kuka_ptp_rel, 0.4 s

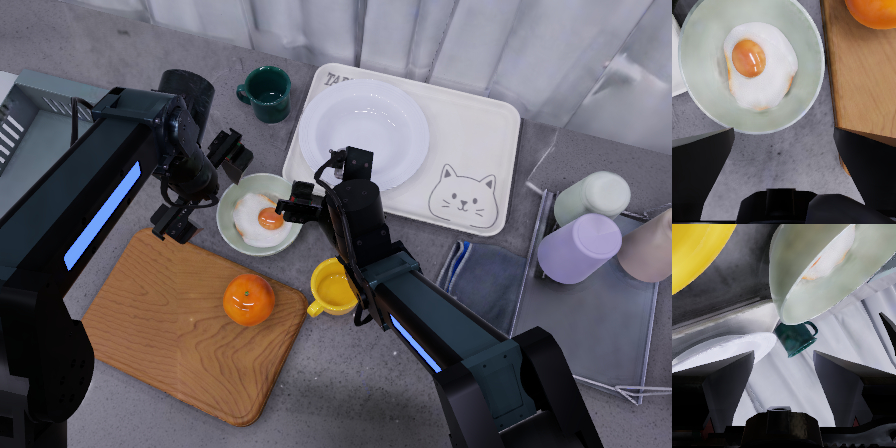R joints 29 146 93 22 -4 36, 542 83 91, 68 49 -54, -17 83 53, 56. L joints -2 142 117 -58 4 -64, 497 216 110, 8 -6 -100, -87 48 -10, 80. Camera 232 15 778, 35 3 -93, 12 -99 1

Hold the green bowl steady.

R: PTP_REL {A1 0.31, A2 0.35, A3 1.26, A4 -0.81, A5 -2.45, A6 -11.20}
R: GRIP(55.0)
L: PTP_REL {A1 1.66, A2 4.05, A3 7.68, A4 -5.63, A5 2.24, A6 -4.07}
L: GRIP(81.1)
